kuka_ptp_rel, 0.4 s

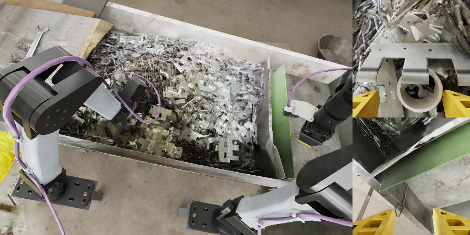R joints -29 103 94 -80 12 -91, 276 -441 263, -9 -20 -98, 89 -46 1, 33. L joints -26 114 39 22 -31 2, 377 163 70, 69 24 -68, -11 -89 -43, 57. Camera 0 5 752, 43 -8 -90, 17 -97 17

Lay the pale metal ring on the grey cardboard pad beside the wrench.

R: GRIP(33.8)
L: PTP_REL {A1 0.06, A2 0.00, A3 0.15, A4 -0.25, A5 -0.08, A6 -0.27}
L: GRIP(50.9)
